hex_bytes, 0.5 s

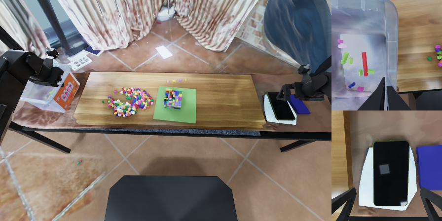R 558 545 377, -1 97 26, 100 1 -2, 100. L -442 487 404, 3 97 24, 99 1 -13, 2. Base. Camera 612, 0 87 50, 100 0 0

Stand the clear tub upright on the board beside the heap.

8008008008008008000028217E578C80A834800FFF800800800
